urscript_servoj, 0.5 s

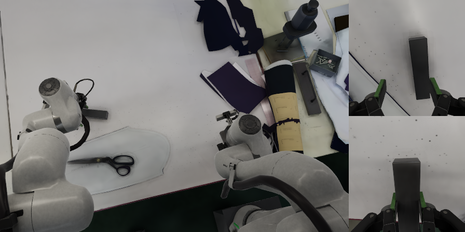R joints 6 -9 -6 -170 -2 160 -3, 319 -300 64, -1 0 -100, 14 -99 0, 38. L joints -17 24 14 -120 -10 143 -59, 585 278 73, 0 0 -100, 91 -42 0, 76. Camera 161 -23 1267, 27 -6 -96, -23 -97 0
servoj([0.1039, -0.1646, -0.0978, -2.9653, -0.0417, 2.7875, -0.0577]) # right
rq_move(149) # right
servoj([-0.2959, 0.4173, 0.2512, -2.0916, -0.1666, 2.4944, -1.0345]) # left
rq_move(41) # left

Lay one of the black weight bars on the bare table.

servoj([0.0845, 0.0207, -0.1081, -2.9595, 0.0226, 2.9854, -0.0131]) # right
rq_move(255) # right
servoj([-0.3132, 0.5106, 0.2453, -1.9841, -0.1903, 2.4743, -1.1529]) # left
rq_move(42) # left
